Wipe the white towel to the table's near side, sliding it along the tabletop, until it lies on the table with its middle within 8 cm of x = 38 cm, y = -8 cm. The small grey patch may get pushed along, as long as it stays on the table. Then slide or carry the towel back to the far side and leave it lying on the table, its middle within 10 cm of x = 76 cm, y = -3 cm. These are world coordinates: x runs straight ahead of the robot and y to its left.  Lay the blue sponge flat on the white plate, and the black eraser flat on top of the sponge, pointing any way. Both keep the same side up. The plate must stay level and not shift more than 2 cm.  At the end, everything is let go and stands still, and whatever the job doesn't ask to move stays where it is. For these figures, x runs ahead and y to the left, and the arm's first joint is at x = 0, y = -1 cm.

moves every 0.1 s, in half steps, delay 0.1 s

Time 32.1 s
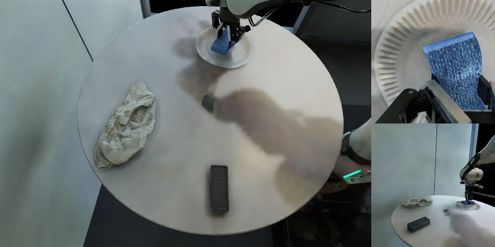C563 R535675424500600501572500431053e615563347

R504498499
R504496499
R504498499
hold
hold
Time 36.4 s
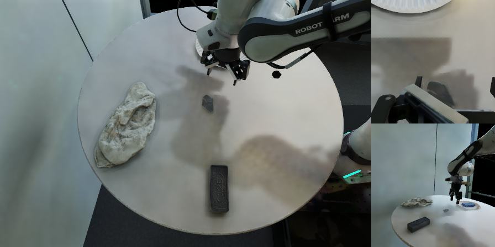C563 R527666366500600498590499457088e631555330

R506498355506480500500
R504498354506480502500
R502498353506480502500
R502498353503480503500
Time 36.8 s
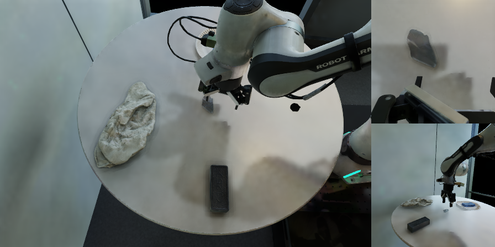C563 R526666343501600499595499470088e634555325

R500498353503480503500
R498498352501482503500
R497498351501482503500
R494500353501482503500
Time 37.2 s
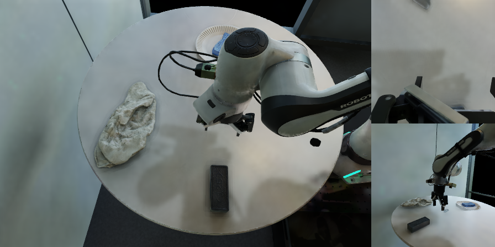C563 R525666319501600500599499483088e635555322

R490500351501482503500
R486500350500482500500
R482502363500488500500
R480502377
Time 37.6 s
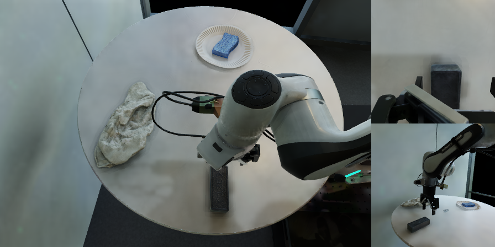C563 R525666296499600500600501496088e634555320

R482504422
R483502461
R485502489
R487500500
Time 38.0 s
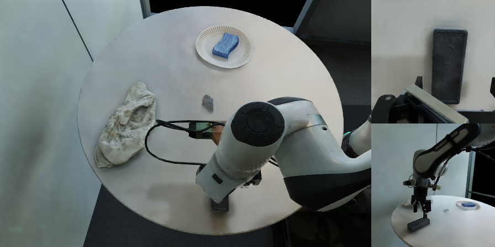C563 R523666286500600499600500497088e630555319

R491498503504504499500
R492498504504504499500
R494498504
R499500504
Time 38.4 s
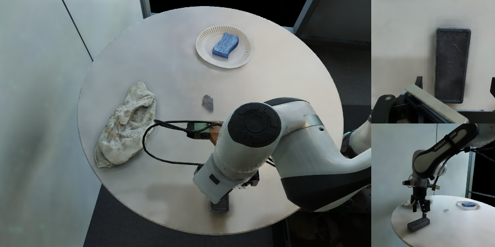C563 R522666286499600499600501496088e629556319

hold
R504500501
R504498501
hold
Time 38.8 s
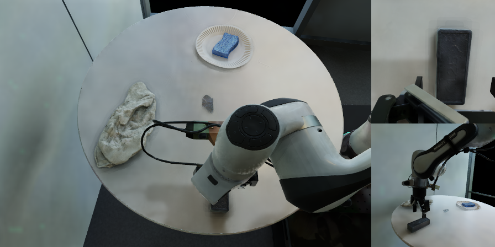C563 R522666286500600501600500495088e629556319

hold
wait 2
R503524499
R503546499
R501568498
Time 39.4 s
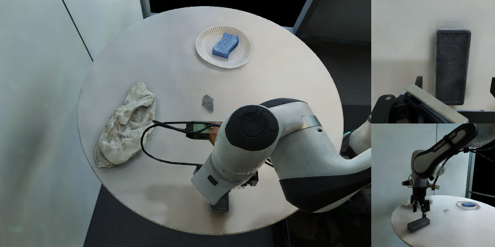C563 R522667286501600501600499496088e627556319

R499582497
R499570497
R499550497
R499528497498502506489
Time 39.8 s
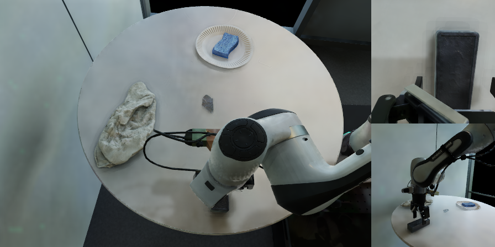C563 R523677286503600501600497496088e623557319

R499512497498502506489
R498506499498502506492
R500504500498502506500
R500504500498500506500
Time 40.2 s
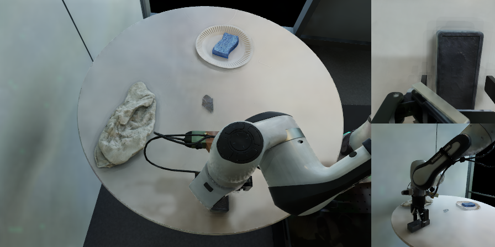C563 R522678286503600501600497495077e622557319

R500504500498500506500
hold
hold
R504498501
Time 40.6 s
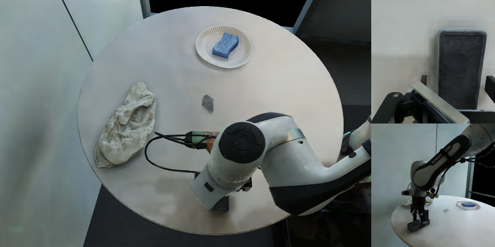C563 R522679286501600500600499495077e622557319

R504496501
R502494501499500502460
R502494501500500500460
R502496501500500500460
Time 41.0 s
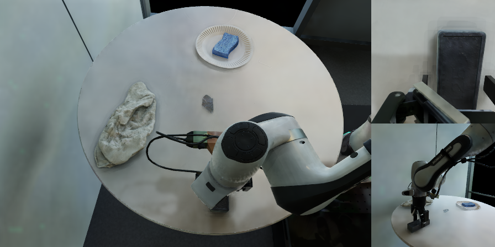C563 R522679286500600501600500495065e622557319

R502500501500500500460
R503502499500500500460
R503502499501500498460
R501504498499500497460
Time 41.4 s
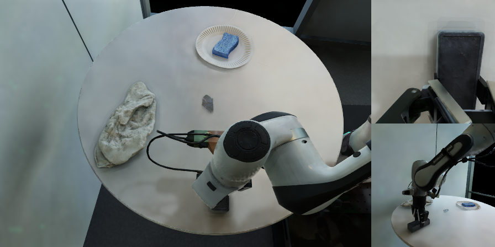C563 R522678286499600501600501495047e623557319

R501504498499500497460
R501504498499500497460
hold
hold
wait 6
